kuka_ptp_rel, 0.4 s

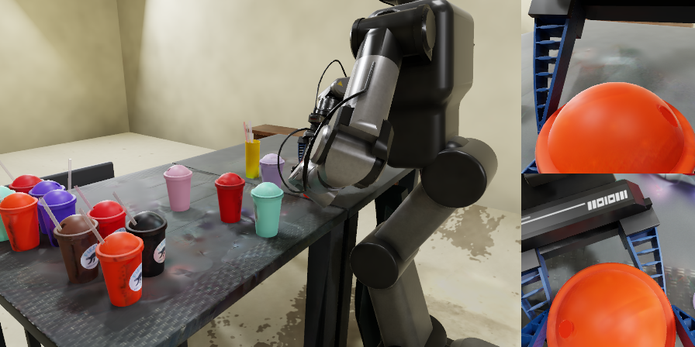R joints -47 -54 56 -110 91 -54 42, 280 -3 122, -12 65 -75, 98 18 0, 84. L joints 0 42 -47 -102 -17 -22 55, 280 -2 97, 50 -86 -13, -87 -50 0, 74. Camera -309 1040 459, 58 -75 -30, -79 -62 1

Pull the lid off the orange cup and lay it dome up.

R: PTP_REL {A1 -1.04, A2 -1.16, A3 -0.87, A4 -1.96, A5 -0.78, A6 -0.78, A7 1.74}
R: GRIP(43.5)
L: PTP_REL {A1 -0.16, A2 -0.82, A3 -0.01, A4 1.77, A5 -0.03, A6 -1.19, A7 0.41}
L: GRIP(101.0)
